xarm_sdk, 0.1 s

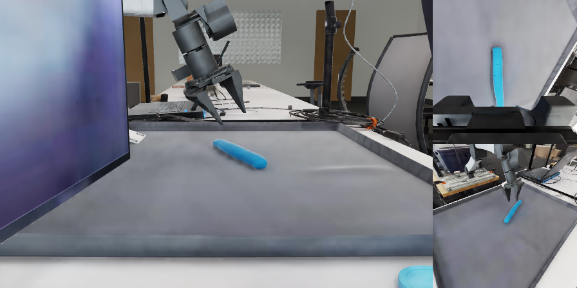R 600 -13 95, 41 7 -91, 86 30 41, 51. Camera 572 -838 193, 0 98 -19, 100 0 0
arm.set_servo_cartesian([600.0, -12.8, 94.7, 155.5, 3.8, 107.7])
arm.set_gripper_position(588)

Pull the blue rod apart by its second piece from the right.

arm.set_servo_cartesian([594.2, -8.7, 58.1, 160.7, 3.7, 109.5])
arm.set_gripper_position(589)
